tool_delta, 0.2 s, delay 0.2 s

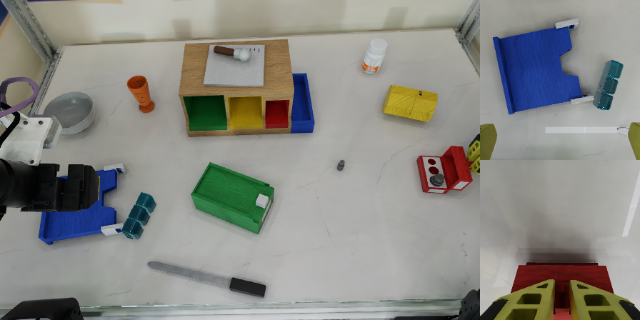R 422 567 339, -33 94 4, -12 0 -99, 9. L -303 438 238, -4 91 41, 100 4 0, 93. Camera 619, -4 84 54, 100 5 0

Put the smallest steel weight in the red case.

R499501497500500500521 L500500500
